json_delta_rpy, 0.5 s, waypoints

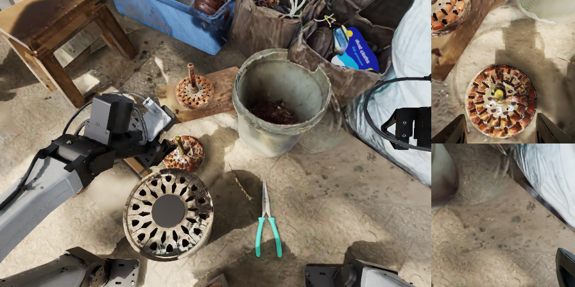R 278 -351 319, 48 -1 -88, 2 -100 2, 98. L 317 146 167, 48 -45 -76, -69 -72 -1, 54. Camera 52 0 723, 42 3 -91, 4 -100 -2

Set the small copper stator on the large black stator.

{"left": {"position": {"x": 33.4, "y": -22.9, "z": -97.4}, "rotation": {"roll": 2.3, "pitch": 3.3, "yaw": 0.6}, "grip": 0.56}}
